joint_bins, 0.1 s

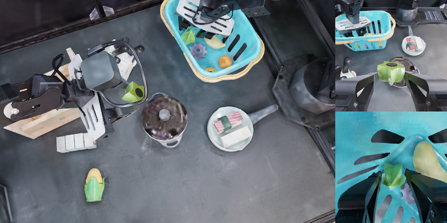R joints -45 3 37 -19 32 100, 282 -224 34, 33 9 -94, -59 -76 -27, 34. L joints 16 -4 25 -28 23 36, 94 4 195, 2 -75 -66, -100 -2 -1, 47. Camera -97 -1 704, 25 -10 -96, -35 -94 1

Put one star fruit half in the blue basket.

128 127 128 128 129 128 157 128 128 128 128 128 128 5
